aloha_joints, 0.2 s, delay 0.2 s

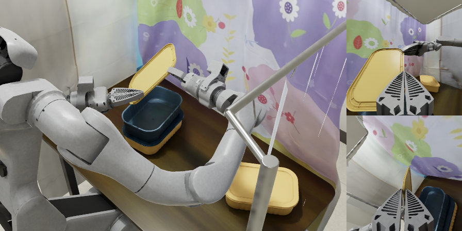R joints -37 -46 -28 -90 85 -60 36, 524 20 357, 13 97 -21, 58 -25 -77, 9. L joints 109 29 3 -114 -24 -22 -26, 435 91 267, 78 -63 7, -63 -78 2, 0. Camera -289 -806 1255, 51 51 -69, 71 -70 0
[1.894, 0.500, 0.047, -1.982, -0.425, -0.378, -0.456, 0.00, -0.640, -0.800, -0.496, -1.578, 1.475, -1.043, 0.628, 0.07]

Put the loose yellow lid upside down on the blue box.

[1.892, 0.500, 0.048, -1.978, -0.424, -0.381, -0.457, 0.15, -0.640, -0.800, -0.493, -1.578, 1.475, -1.043, 0.628, 0.00]
